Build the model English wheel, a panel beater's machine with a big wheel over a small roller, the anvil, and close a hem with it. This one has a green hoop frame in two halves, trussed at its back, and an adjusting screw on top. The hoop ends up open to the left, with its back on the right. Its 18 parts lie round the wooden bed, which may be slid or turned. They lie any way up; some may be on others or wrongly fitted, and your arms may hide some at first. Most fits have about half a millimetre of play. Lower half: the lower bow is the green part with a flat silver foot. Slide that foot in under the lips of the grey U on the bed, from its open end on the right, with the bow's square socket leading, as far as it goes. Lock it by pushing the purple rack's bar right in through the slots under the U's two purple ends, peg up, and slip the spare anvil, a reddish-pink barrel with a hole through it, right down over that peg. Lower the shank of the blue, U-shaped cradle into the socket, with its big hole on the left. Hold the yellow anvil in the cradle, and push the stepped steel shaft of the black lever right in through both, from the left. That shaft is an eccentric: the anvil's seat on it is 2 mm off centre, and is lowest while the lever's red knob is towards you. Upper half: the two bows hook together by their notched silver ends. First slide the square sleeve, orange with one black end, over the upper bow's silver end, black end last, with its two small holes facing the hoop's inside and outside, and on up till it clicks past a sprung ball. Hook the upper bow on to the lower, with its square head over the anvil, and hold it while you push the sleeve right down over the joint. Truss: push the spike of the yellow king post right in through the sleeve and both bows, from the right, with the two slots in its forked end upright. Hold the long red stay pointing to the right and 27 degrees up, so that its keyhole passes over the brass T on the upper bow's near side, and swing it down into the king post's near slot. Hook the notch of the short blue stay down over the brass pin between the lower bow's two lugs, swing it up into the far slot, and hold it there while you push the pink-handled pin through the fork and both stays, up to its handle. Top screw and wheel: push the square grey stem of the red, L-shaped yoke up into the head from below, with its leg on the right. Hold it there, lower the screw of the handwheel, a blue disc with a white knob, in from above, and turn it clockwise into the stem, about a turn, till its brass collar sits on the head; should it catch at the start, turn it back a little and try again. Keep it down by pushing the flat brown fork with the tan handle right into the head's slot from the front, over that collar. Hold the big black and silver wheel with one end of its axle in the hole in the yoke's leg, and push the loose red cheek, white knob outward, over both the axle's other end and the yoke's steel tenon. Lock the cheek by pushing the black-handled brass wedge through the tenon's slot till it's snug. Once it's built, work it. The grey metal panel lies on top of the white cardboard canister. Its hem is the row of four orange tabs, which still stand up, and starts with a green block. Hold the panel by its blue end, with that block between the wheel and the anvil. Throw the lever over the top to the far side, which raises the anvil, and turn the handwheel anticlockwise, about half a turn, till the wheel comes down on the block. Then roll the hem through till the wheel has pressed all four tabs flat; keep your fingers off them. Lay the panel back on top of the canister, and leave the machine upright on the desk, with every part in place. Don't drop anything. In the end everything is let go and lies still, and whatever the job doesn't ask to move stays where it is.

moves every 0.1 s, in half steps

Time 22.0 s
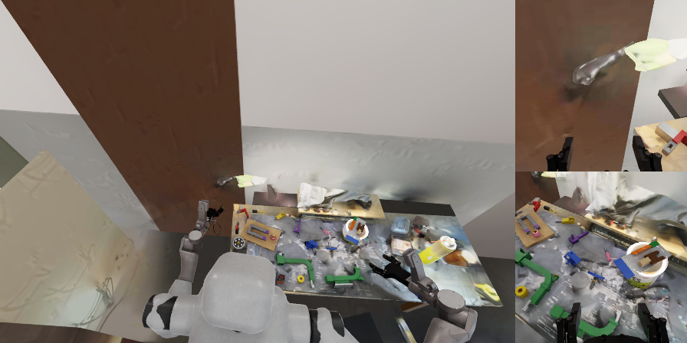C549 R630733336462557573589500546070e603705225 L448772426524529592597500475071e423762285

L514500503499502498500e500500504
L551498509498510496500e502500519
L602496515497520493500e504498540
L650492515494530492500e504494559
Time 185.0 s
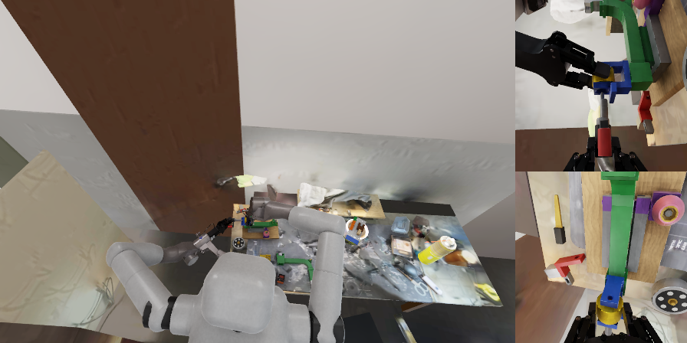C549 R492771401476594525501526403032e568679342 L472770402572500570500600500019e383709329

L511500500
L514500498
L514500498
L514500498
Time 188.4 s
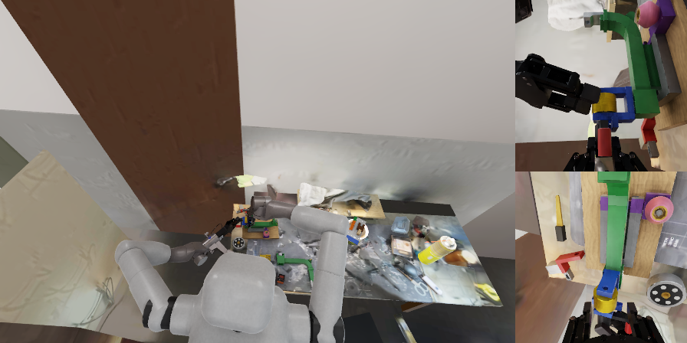C549 R494767399476594524502525403043e570676341 L482770403571500571499600500019e387712332

R510468498
R507478501
R504488505
R504496505
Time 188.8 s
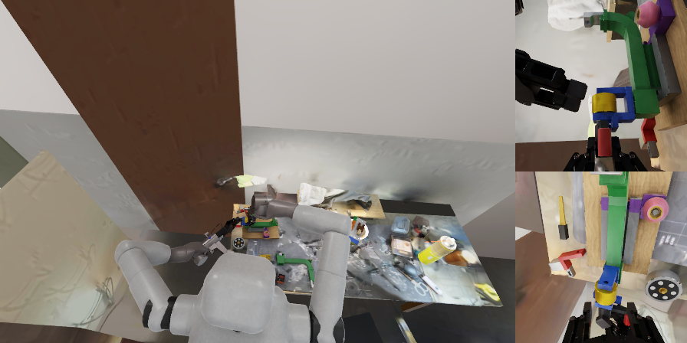C549 R494764398476594524502525403043e571674340 L482770403571500571499600500019e387712332

R503496503
R502496504
R502496506
R502496506
R502496506
R502496506
R502496506
R502496506
R502496504
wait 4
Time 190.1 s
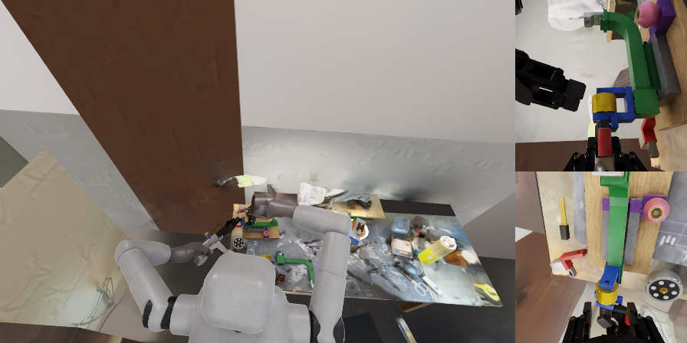C549 R494763399476594525501526403043e571674340 L482770403571500571499600500019e387712332

L500500500498500501507
L502500499496500500500
L500498500496500500500
L500498500496500500500
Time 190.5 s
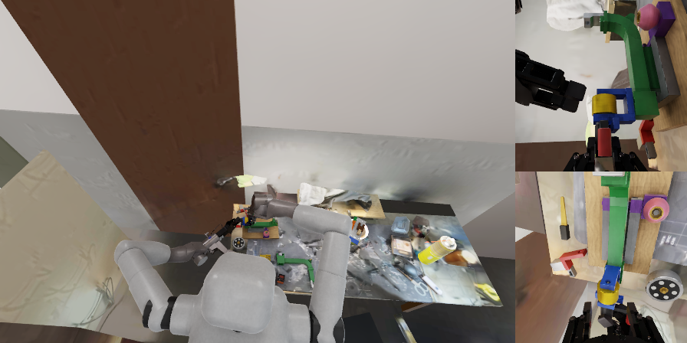C549 R494763399476594525501526403043e571674340 L483770402571502571500600497019e387711332

L504498500
L511498500
L511498500
L508498499
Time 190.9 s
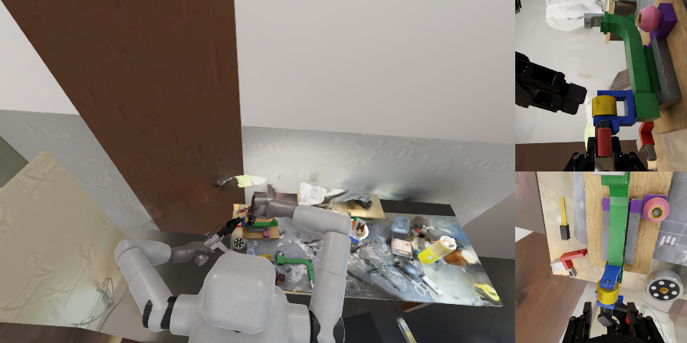C549 R495763399476594525501526403043e571674340 L483770402571503571500600497019e387711332

L506498499
L506498498
L506498498
L506500498
L504500498
L504500498
L506500498
L506500498
L504500498
L502500499500500500514
L500500500
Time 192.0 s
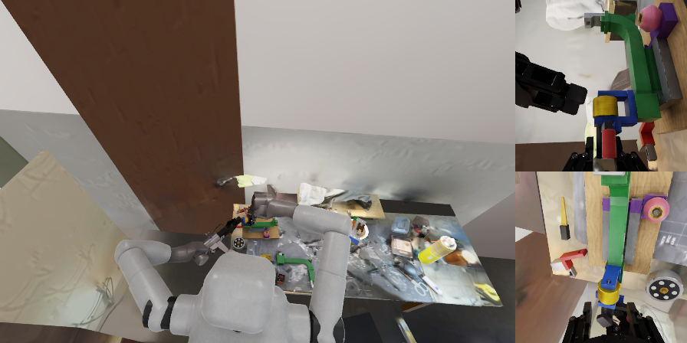C549 R495763399476594525501526403043e571674340 L484769402570503571500600497026e387711332

L499500498500500500508
hold
L497500499
hold
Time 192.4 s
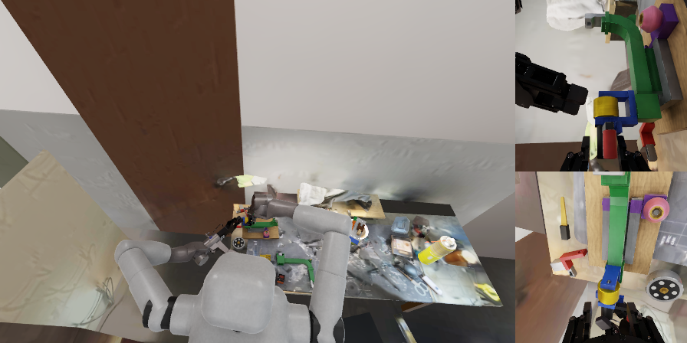C549 R495763399476594525501526403043e571674340 L484769402570503571500600497031e386711332

L486500488
L477500477
L473502472
L475502476
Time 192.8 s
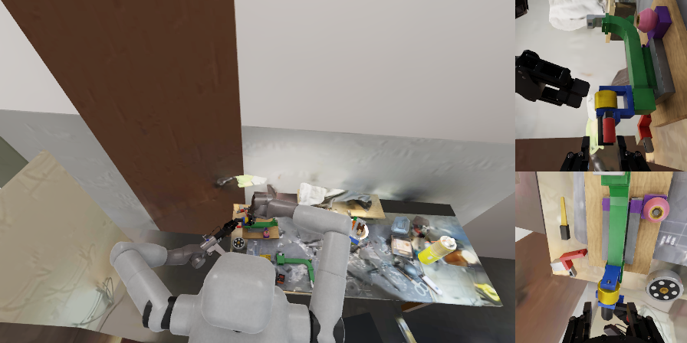C549 R495763399476594525501526403043e571674340 L480769398570502571500600497031e384710330

L479502481
L486502488
L491502489
L491500489
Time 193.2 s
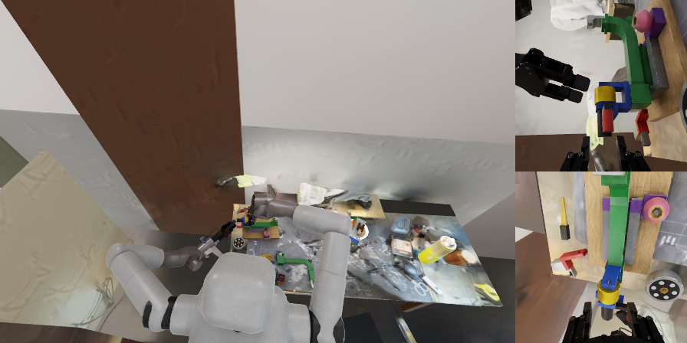C549 R495763399476594525501526403043e571674340 L477769396570502571500600497031e382709328

L486502488
L486502488
L488502488
L491500489
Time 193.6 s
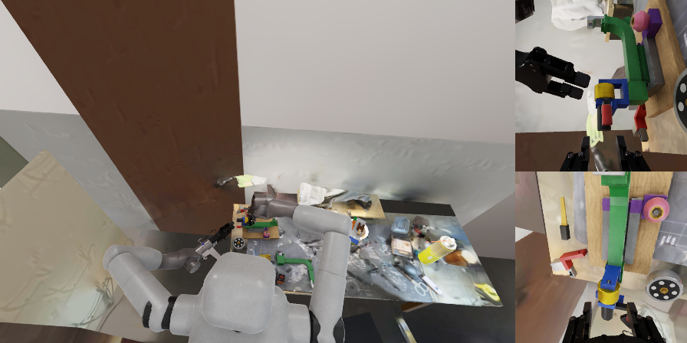C549 R495763399476594525501526403043e571674340 L475769394570502571500600497031e380709326

L493502494
L497502497e493504490
Le494504492
L496502500
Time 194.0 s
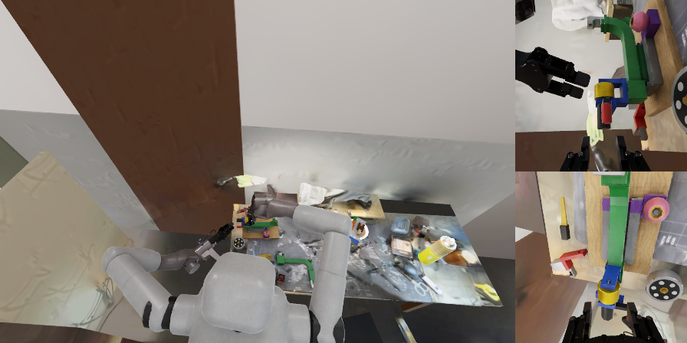C549 R495763399476594525501526403043e571674340 L475769393570502571500600497031e379709325

hold
hold
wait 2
R507472501502498510500 L500470500
R512444502507494521500 L500440500
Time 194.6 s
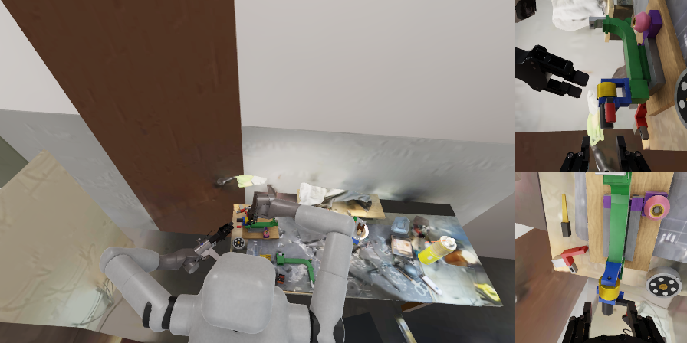C549 R495760399471592525501527404043e575673339 L474766393570503571499600496031e378707323

R523420503510494528500 L501422502
R528410499509492531500 L499422503
R531402502510490533500 L498420501502500499505
R532400504510490533500 L498420501502500499505
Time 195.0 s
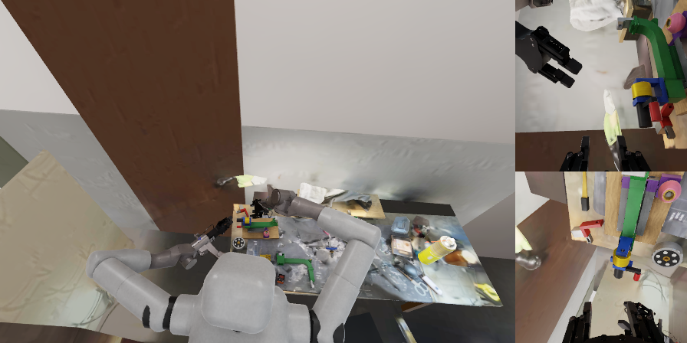C549 R500741399449581528501533406043e591671330 L474751393570504571499600496033e373700318

R524430505508494523500 L501448502
R515460504503498512500 L501478502
R506474499501496508500
R506470504501496508500
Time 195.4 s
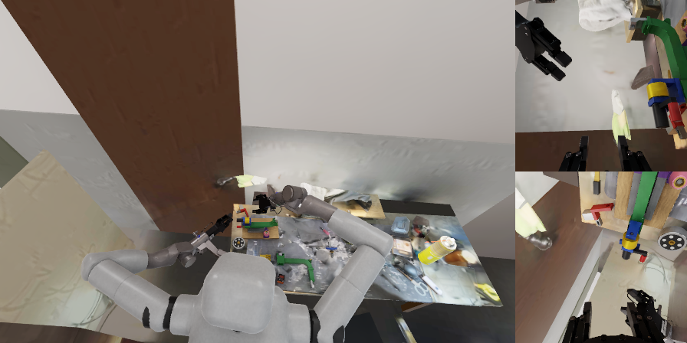C549 R502733399441575529501536407043e597671325 L474747393570503571500600496035e371698316

R509470505501498508500
R508470503501498508500
R508472503501498508500
R506482504
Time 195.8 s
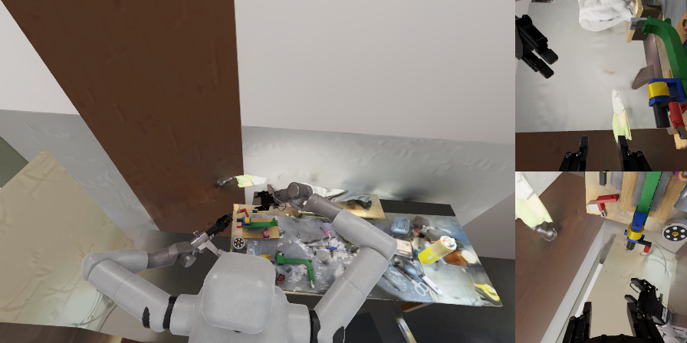C549 R504727400436571528500537407043e599671323 L474747393570503571500600497035e371698316

R504482505502498504500
R502476506499496503500
R504472509499498503500
R502472510500498504500
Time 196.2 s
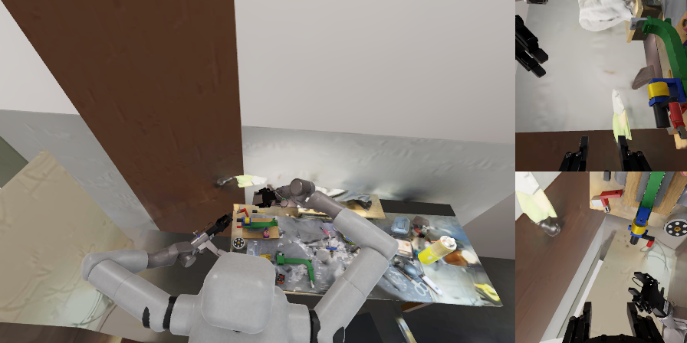C549 R505722401434570527501537407043e599670323 L474747393570503571500600497035e371698316

R502476506
R502480506501498502500
R500482504
R501484506499498503500
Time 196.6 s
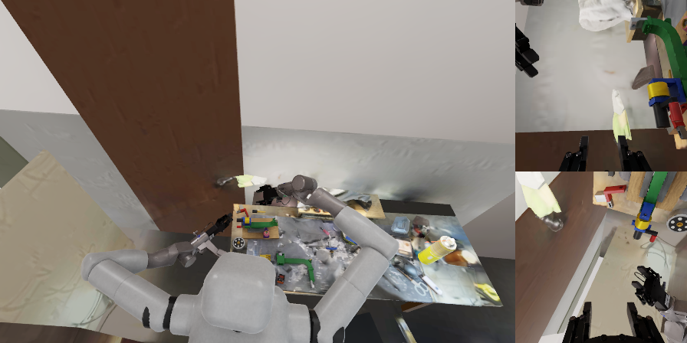C549 R505718402432569526502537407043e599670323 L474747393570503571500600497035e371698316

R502484504
R502486504499498503500
R498488505
R497492508497498499500
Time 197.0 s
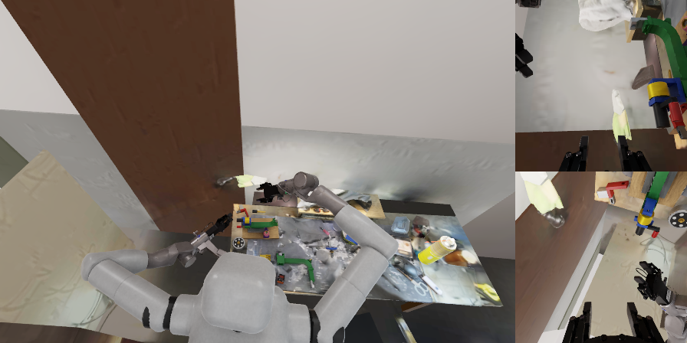C549 R506716404431568525502536407043e598669323 L474747393570503571500600497035e371698316

R493494505
R494494507497498499500
R496494506497498497500
R494494507
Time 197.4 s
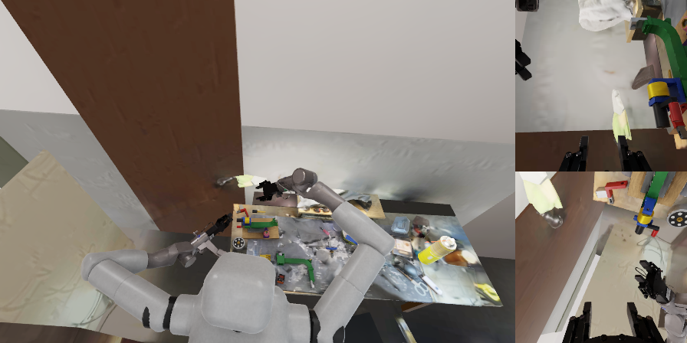C549 R505714405432570523504534406043e596668325 L474747393570503571500600497035e371698316

R494494507
R496494506497500497500
R496494506
R494494507497498499500
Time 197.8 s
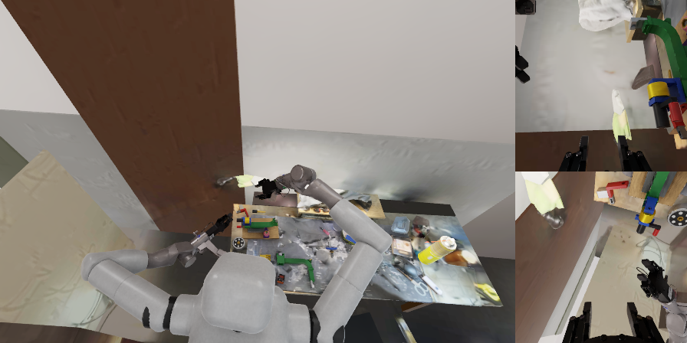C549 R504713406433571522504533406043e593667327 L474747393570503571500600497035e371698316

R496494506
R496496506497498499500
R496498502
hold
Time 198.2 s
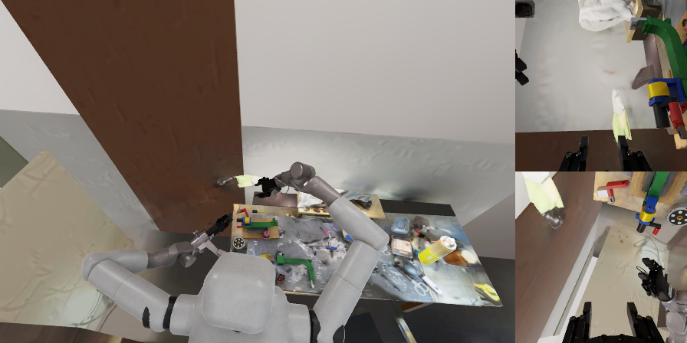C549 R504712407434572520505532405043e592666328 L474747393570503571500600497035e371698316

hold
hold
L509500505498498501500e503502507
L532504519492498501500e515510524
L570506531486498502500e530524546
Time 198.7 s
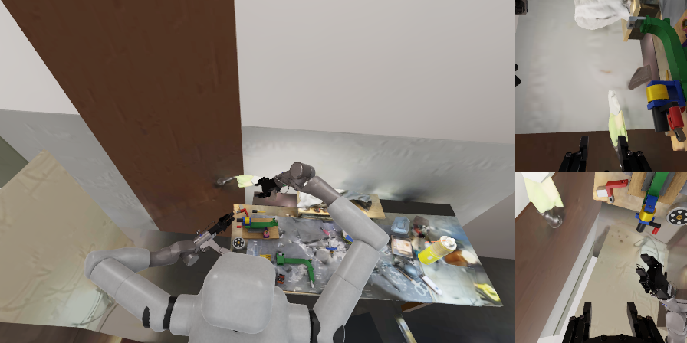C549 R504712407433572520506531405043e591666328 L478748396569507572498600492035e374700319

L602510535477496501500e546538561
L627512527466494497500e562550569
L646508505457496492500e575560568
L656506479450500489500e582568561
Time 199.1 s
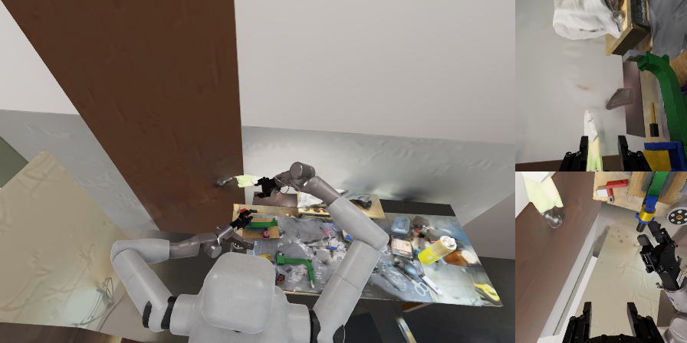C549 R504712407433572520506531405043e591666328 L503752399566527570500593464035e386709332

L655500451444504487500e588572547
L643492433442506486500e585568536
L622484424445508484500e577560522
L593478432457510486500e559548512
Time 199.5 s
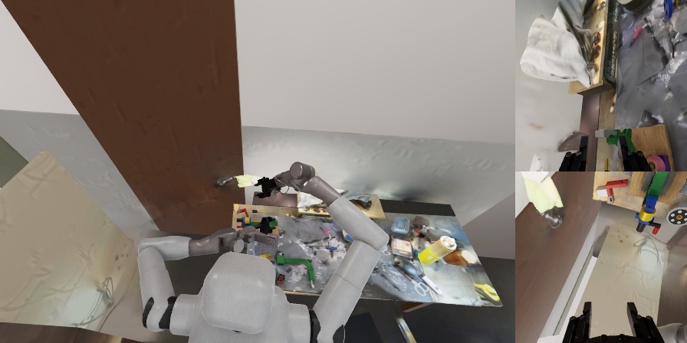C549 R504712407433572520506531405043e591666328 L530752385572546552504572430035e401721339

L555484455475506491500e536530504
L520492485490500496500e515512500
L505500496
hold
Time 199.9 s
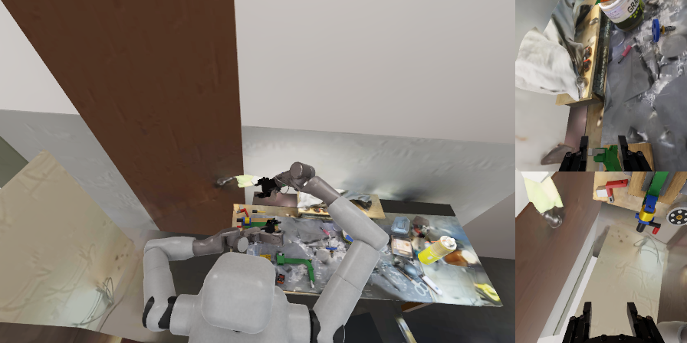C549 R504712407433572520506531405043e591666328 L534751382574548547505566425035e406725339

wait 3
L508524494490500502500e511510500
L526582469462500508500e539538494
L547638426427500512500e571570483
L561650383410500512500e590584471
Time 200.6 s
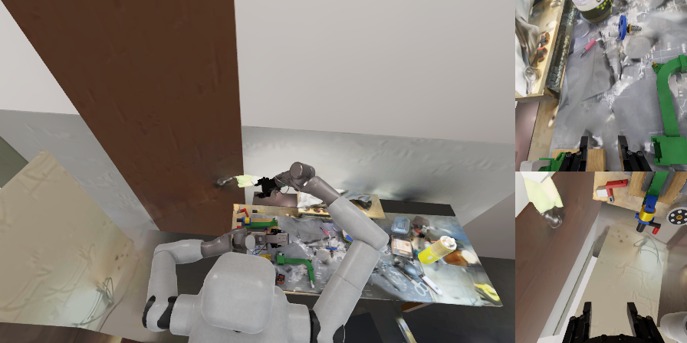C549 R504712407433572520506531405043e591666328 L541770371570567525501535406035e414733337

L561620368414502508500e585576464
L546570398441502504500e558550469
L519526457474500500500e526522485
L504504494494500501500
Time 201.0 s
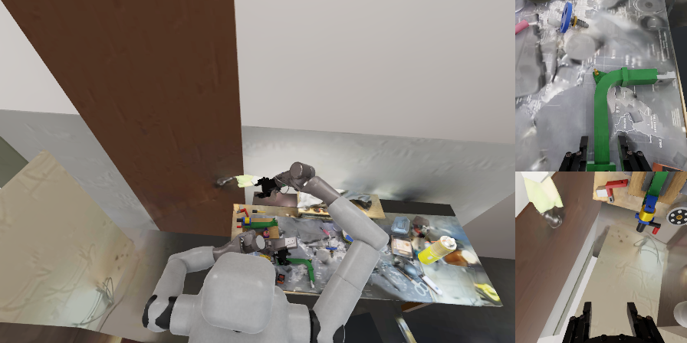C549 R504712407433572520506531405043e591666328 L548783354568573500499501400035e425742333

hold
hold
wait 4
L508510499
L519520498
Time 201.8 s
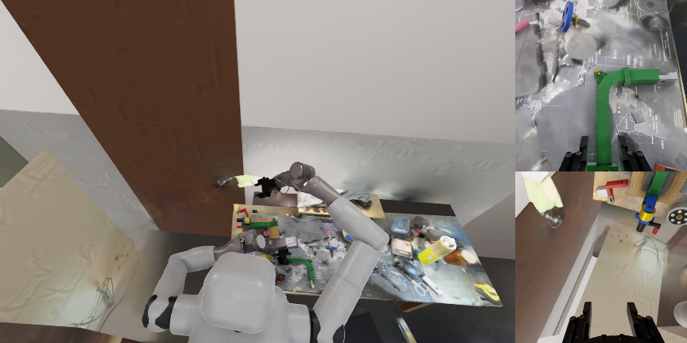C549 R504712407433572520506531405043e591666328 L549783355568573500499500400035e426742333

L523526499499498498500
L521528498
L520528496
L523526497
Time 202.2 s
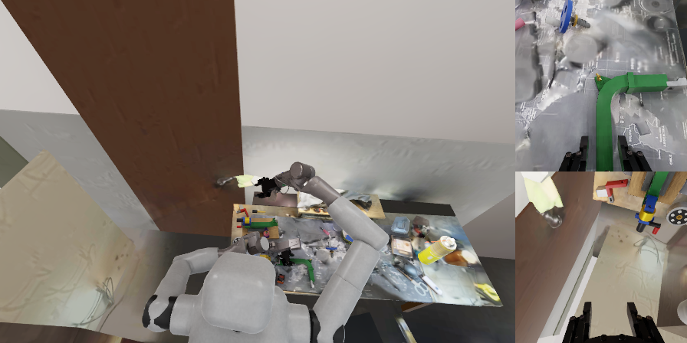C549 R504712407433572520506531405043e591666328 L553788355569573500500500400035e430744332

L523526497
L521528498e518496506
L513518499500500500493e509494507
L503508503503502501493
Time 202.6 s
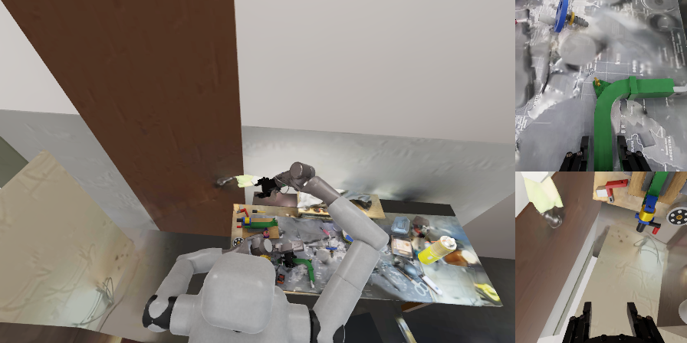C549 R504712407433572520506531405043e591666328 L557792354569573500500500400031e433743332

L503502501503500501487
L502502499500500500490
L502502499500500500482
L499502498500500500486
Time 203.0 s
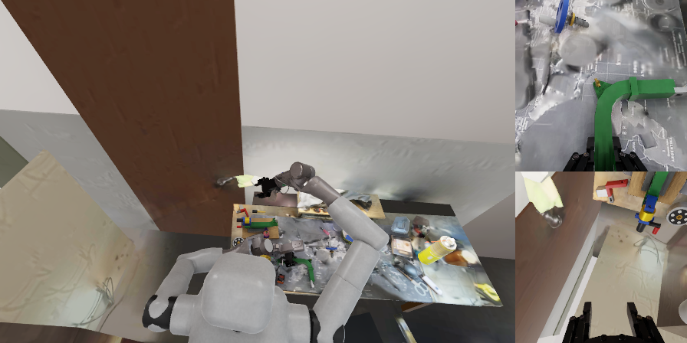C549 R504712407433572520506531405043e591666328 L557792354569573500500500400020e433743333

L500502500500500500489
L500502500500500500489
L500502500500500500489
L500498500
L499494498
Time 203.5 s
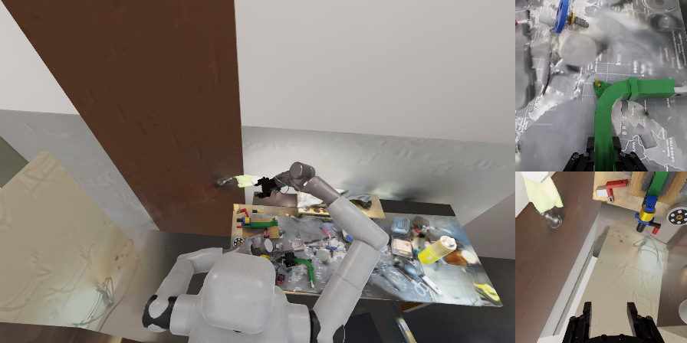C549 R504712407433572520506531405043e591666328 L557792354568573500500500400020e433743333

L499478498
L500460500
L503448503
L503448503
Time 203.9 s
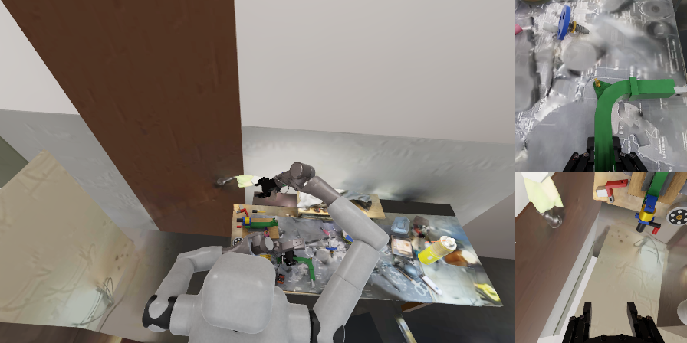C549 R504712407433572520506531405043e591666328 L557786354568573500500499400020e433742334

L503448501e496478521
L503448501e497474523
L500450504
L501452502
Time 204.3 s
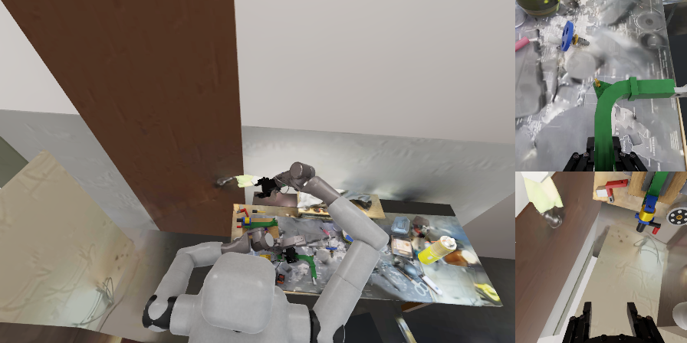C549 R504712407433572520506531405043e591666328 L556777354568574499500499400020e433738337

L503466503
L505482502
L502494499
L502494499
L502494499
L502494499
L502494499
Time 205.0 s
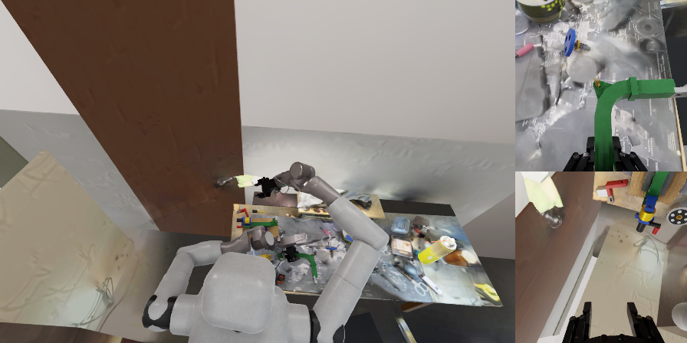C549 R504712407433572520506531405043e591666328 L557774354568573500500500400020e434738338

L503496501
hold
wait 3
L496496502498498496490e491506495
L485490506490496487490e474520481
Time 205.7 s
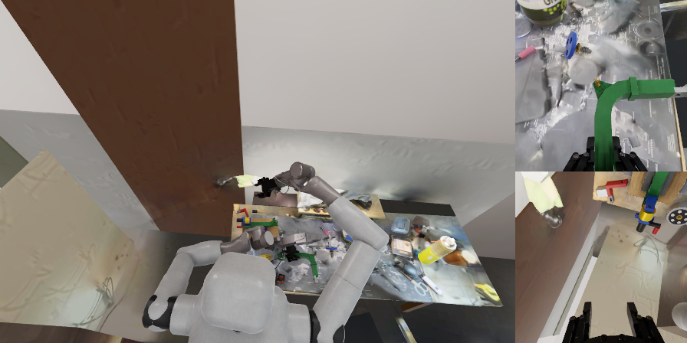C549 R504712407433572520506531405043e591666328 L557773354570571499501499400020e432739336

L467484514480492478490e450538460
L440482528472486471490e428550439
L410482538473484466490e411552418
L375492544480482467490e399546402
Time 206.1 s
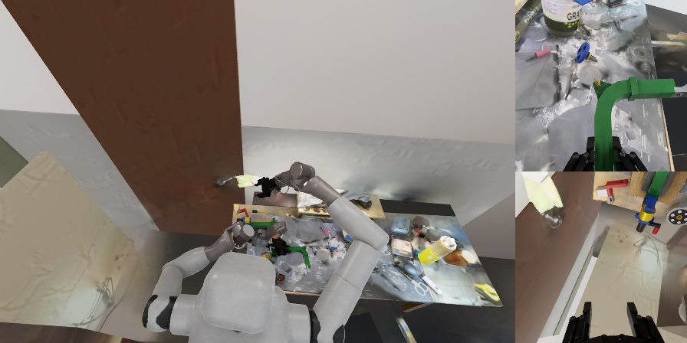C549 R504712407433572520506531405043e591666328 L543768361584553495506481402020e418747324

L350500542486482473490e394534389
L333510527494486481490e397516385
L331514511500490489490e403500389
L340520492504494498490e413484398
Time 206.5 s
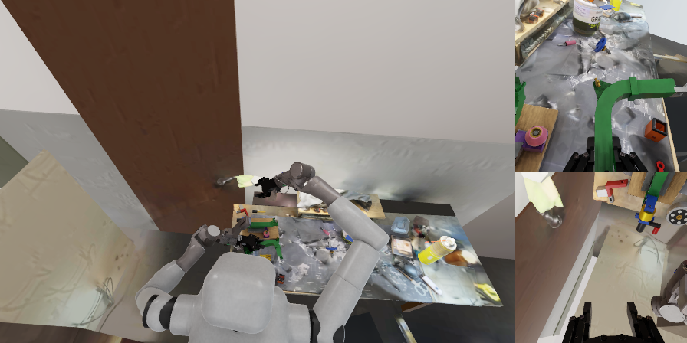C549 R504712407433572520506531405043e591666328 L511769366591542501511478403020e398750303

L365518479506498504490e429476415
L398514476507502506490e447476438
L439508480504504505490e469482463
L476504489e487492486
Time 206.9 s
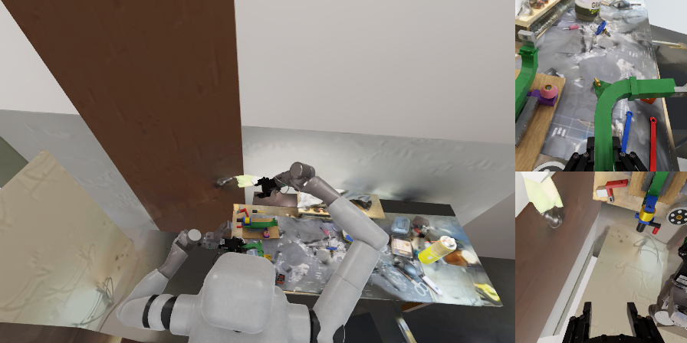C549 R504712407433572520506531405043e592666328 L493771363589545502511482402020e389746292

L495502493
L500502496
L500502496
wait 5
R505508491
R508514483501502502500
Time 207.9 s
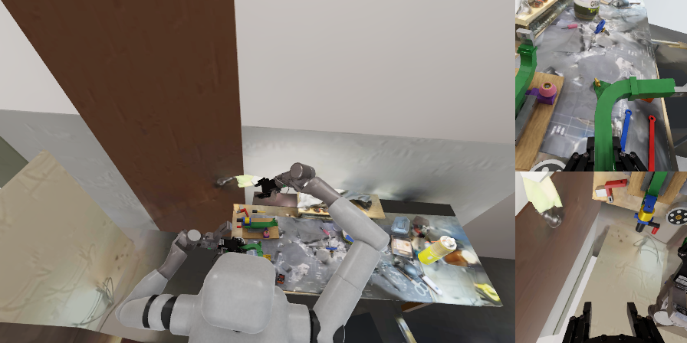C549 R504713406433572520505532405043e593667327 L493771362589545502511482402020e389746292

R513518479
R514520477499502503500
R514520477500502504500
R510514483
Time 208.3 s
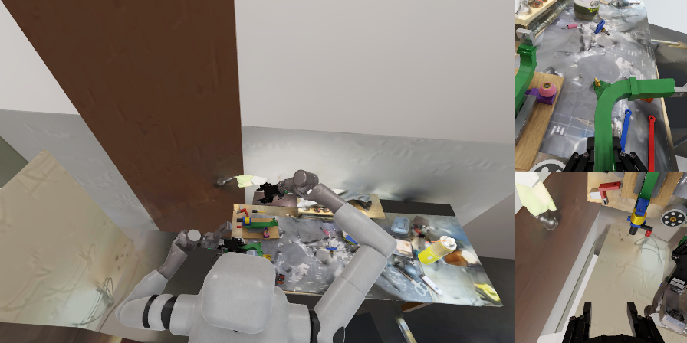C549 R506716402432570521503532405043e598669324 L493771362589545501511482402020e388746292

R510512483497502503500
R509514481496504506500
R512518477496506506500
R513518475496504506500
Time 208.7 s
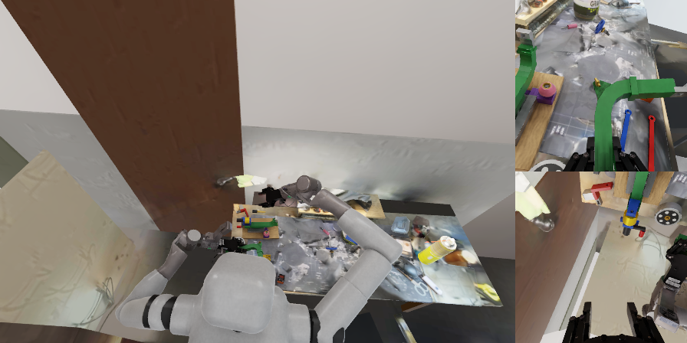C549 R508719398430568522500530405043e602671320 L493771362589545501510482402020e388746292

R513516475496504506500
R512516477496504506500
R511516476496504506500
R510514478498504505500
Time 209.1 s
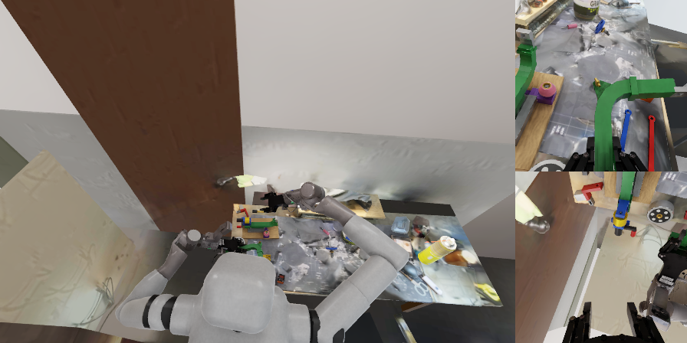C549 R511722394428565522496528404043e607674316 L493771362589545501510482402020e388746292

R510514478498504505500
R510516476498504505500
R511518476497504503500
R511518474495504504500
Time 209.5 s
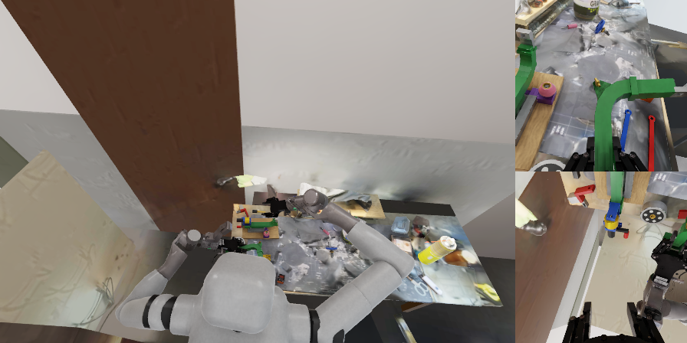C549 R512725389426563523492526404043e610676312 L493771362589545501510482402020e388746292

R511516476495504504500
R511516476497504503500
R510516476498504505500
R508514477
